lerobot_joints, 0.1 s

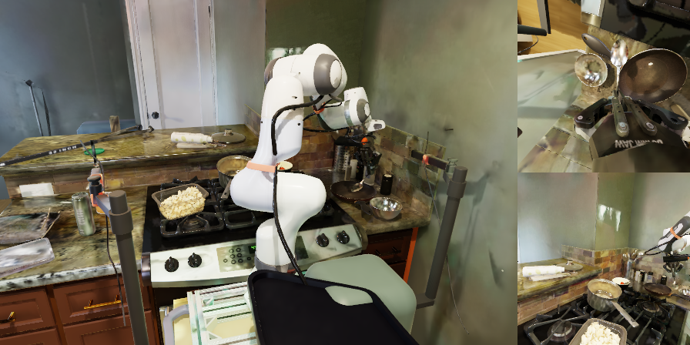R joints -29 13 -24 -113 -14 130 30, 345 -519 155, -17 -25 -95, 94 26 -24, 7. Camera -775 261 653, 90 -24 -37, -26 -97 0
{"j1.pos": -28.8, "j2.pos": 12.8, "j3.pos": -23.7, "j4.pos": -113.0, "j5.pos": -14.5, "j6.pos": 130.1, "j7.pos": 30.2, "grip.pos": 8}

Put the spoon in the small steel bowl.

{"j1.pos": -30.9, "j2.pos": 14.0, "j3.pos": -25.6, "j4.pos": -113.1, "j5.pos": -17.1, "j6.pos": 132.9, "j7.pos": 28.2, "grip.pos": 0}
